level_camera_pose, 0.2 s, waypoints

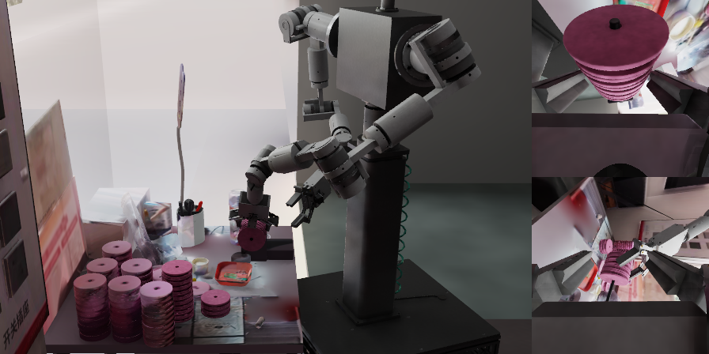R 83 806 1846, -58 31 -75, -19 -95 -24, 72. L -40 830 1816, -4 74 67, -99 -12 8, 74. Camera 1020, 0 34 94, 100 0 0
R521701712442531425481405476072 L490708704496574567401488508074

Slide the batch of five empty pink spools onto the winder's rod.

R520702713442531425480405476074 L490708707496574567401488508067
